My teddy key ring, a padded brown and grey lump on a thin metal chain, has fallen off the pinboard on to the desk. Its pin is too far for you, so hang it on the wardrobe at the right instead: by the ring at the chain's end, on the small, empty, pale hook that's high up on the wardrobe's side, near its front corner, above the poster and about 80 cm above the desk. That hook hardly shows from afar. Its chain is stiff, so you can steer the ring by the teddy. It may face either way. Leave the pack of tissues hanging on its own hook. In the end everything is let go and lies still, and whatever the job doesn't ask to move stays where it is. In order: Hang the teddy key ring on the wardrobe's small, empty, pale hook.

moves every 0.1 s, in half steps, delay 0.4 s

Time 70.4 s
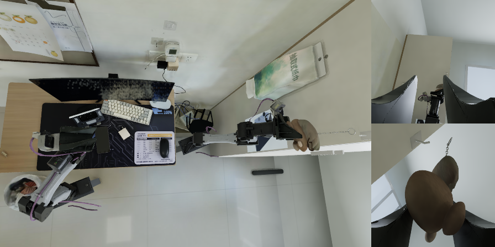C574 R653659275551414494414449499045 L462673276536408516510487401035

R530506491
R527506492500504504490
R522506494499502506490
R512502497
R510502498
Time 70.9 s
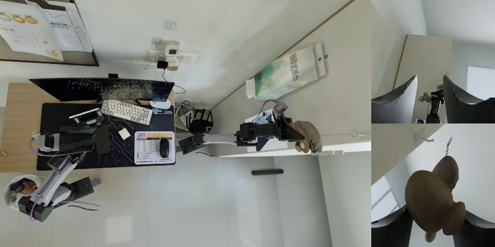C574 R656660274550414493414450501045 L462673276536408516510487401035

R510502498
R510502498
R510502498
R510502498
R510502498
R509502500
R509502500
R504500500
hold
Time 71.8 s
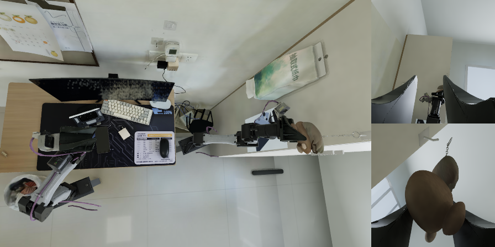C574 R658660273551414492414449502045 L462673276536408516510487401035

hold
hold
hold
hold
hold
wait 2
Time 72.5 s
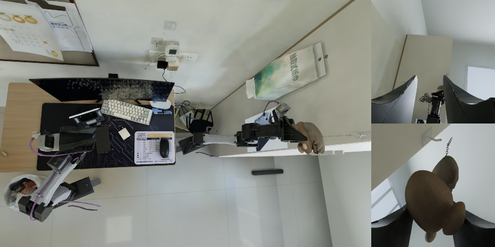C574 R659661273552415493415447502045 L462673276536408516510487401035

R504500502
R508502501
R510504502
R513506501
R519508502
R519508502
R521508502
R521508502
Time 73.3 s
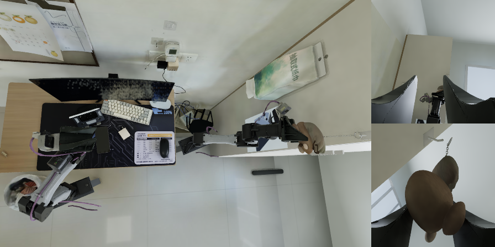C574 R659661273553415493415447502045 L462673276536408516510487401035

R519508502
R522510501
R521510502
R516508503
R519510502
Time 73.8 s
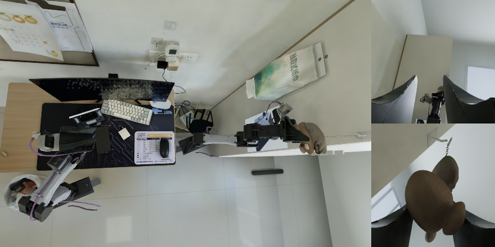C574 R662662273552415493415447502045 L462673276536408516510487401035

R520510500
R517508501
R519510502
R519510502
R516508503
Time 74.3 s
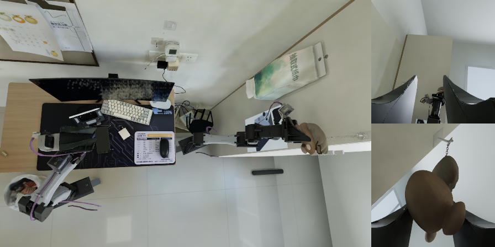C574 R665663273552415493415447502045 L462673276536408516510487401035

R514508502
R507504503
R506504502
R506504502
R504504502
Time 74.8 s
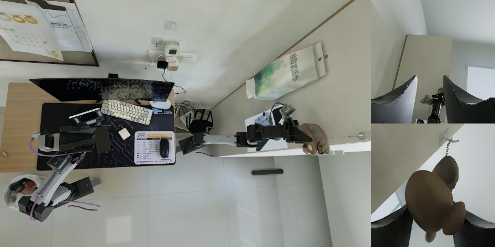C574 R667664273553416493415447502045 L462673276536408516510487401035

R506504502
R506504502
R505504504
R506504502
R506504502
R506504502
R506504502
R506504502
R506504502
R504504502
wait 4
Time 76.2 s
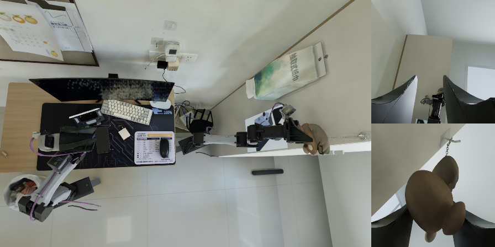C574 R668664272553415493415447502045 L462673276536408516510487401035

hold
hold
R499500502500498500526
R501500503500498500526
R502500501500498500522
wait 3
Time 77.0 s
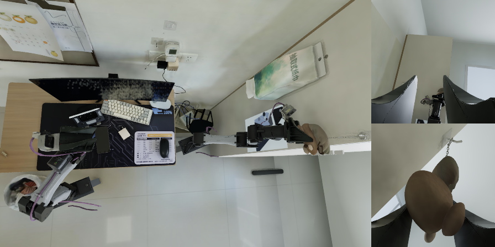C574 R668665272553415493415447503069 L462673276536408516510487401035

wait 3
R497506501
R493510501
R486522503
R479532504
R470544504
R465552505
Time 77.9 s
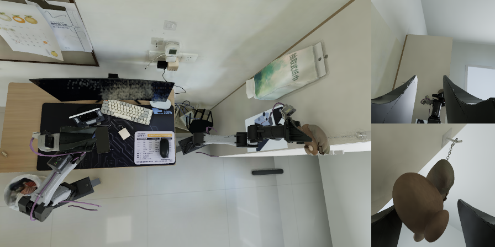C574 R668665272553415493415447502070 L462673276536408516510487401035

R474536504
R472528505
R470526504
R470528504
R472520503
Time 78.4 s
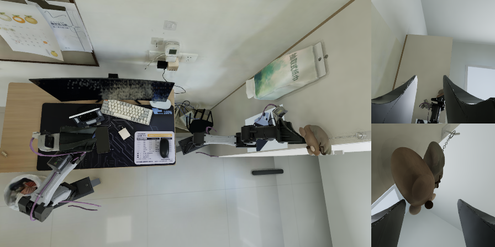C574 R662673273552415493415448502070 L462673276536408516510487401035

R478516501
R484514502
R484512502
R484510502
R484510502
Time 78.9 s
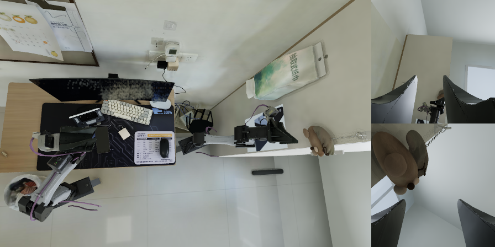C574 R656677274552415493415448502070 L462673276536408516510487401035

R482510501
R485506500
R489502500
R494502499
R494500499
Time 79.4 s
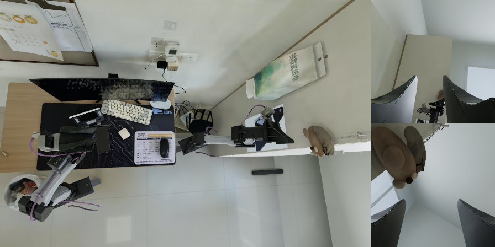C574 R653680274552415493415447502070 L462673276536408516510487401035

R494500499
R494500499
R494500499
R494500499
R492500499
R491498500
R491498500
R494498499
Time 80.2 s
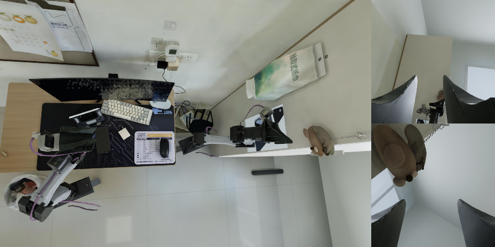C574 R653681274553416493415447502070 L462673276536408516510487401035

R494496499
R496496500
R496498500
R494496499
R496496500
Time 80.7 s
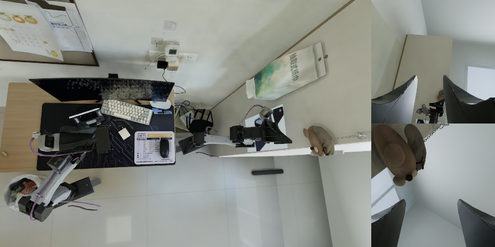C574 R652681274553415493415447502070 L462673276536408516510487401035

R496498500
R496498500
R496496500
R496496500
R496498500
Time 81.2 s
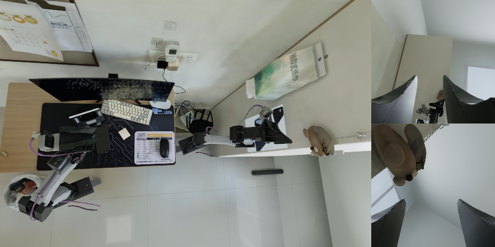C574 R652681274553415493415447502070 L462673276536408516510487401035

R496496500
R496496500
R496498500
R496498500
R496496500
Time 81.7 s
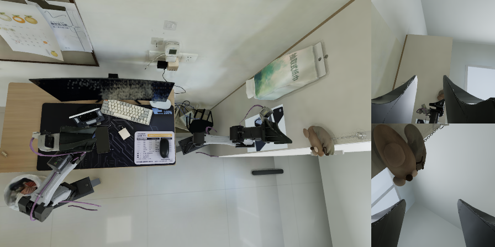C574 R652681274553415493415447502070 L462673276536408516510487401035

R496496500
R496496500
R496496500
R496496500
R496498500
R496498500
R496498500
R496498500
R496498500
done
